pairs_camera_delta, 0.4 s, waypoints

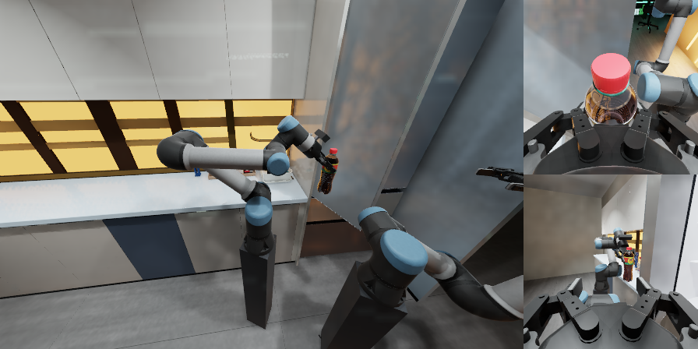R 724 13 481, -98 -11 19, 22 -47 85, 85. L 312 -36 707, 75 57 33, 2 49 -87, 61. Camera 666, 0 -87 -49

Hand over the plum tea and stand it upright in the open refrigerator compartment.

R: position x=+0 y=+0 z=+0 grip=-1 | L: position x=+60 y=-21 z=-161 rotation rx=-0.2 ry=+7.9 rz=+3.8 grip=-40
